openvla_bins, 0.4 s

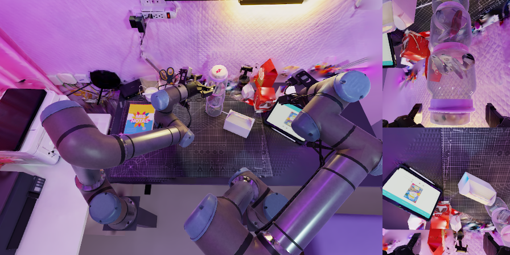R 405 -102 790, 4 -1 100, -100 -1 4, 87. L 83 -229 982, 71 -40 58, -67 -65 37, 87. Camera 1090, -2 -48 -88

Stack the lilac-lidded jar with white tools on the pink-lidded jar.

128 128 128 128 128 128 253 124 128 120 128 128 128 255
